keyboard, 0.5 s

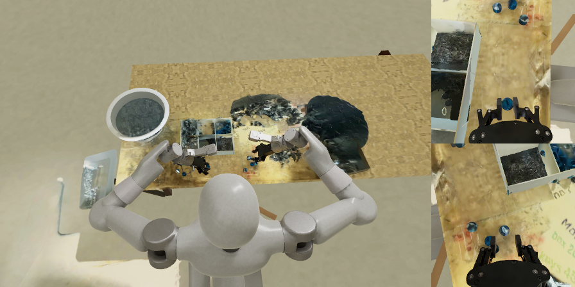R 182 1110 514, -56 82 9, 16 0 99, 34. L -51 1126 462, 55 82 12, 21 0 -98, 19. Camera 1158, -1 89 46, 100 1 0

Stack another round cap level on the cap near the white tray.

R> x1 L> d6 f1 e1 x12
